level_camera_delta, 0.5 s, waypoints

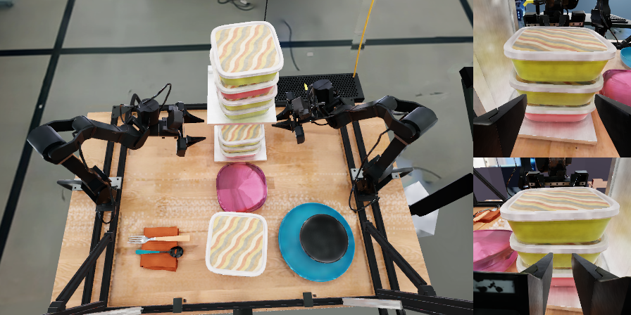R 136 833 483, -96 26 -12, -11 5 99, 17. L -120 828 450, 96 27 11, 12 -2 -99, 65. Camera 968, 0 92 38, 100 0 0

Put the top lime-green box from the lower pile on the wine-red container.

R478501496500500500499 L527500501500500500501
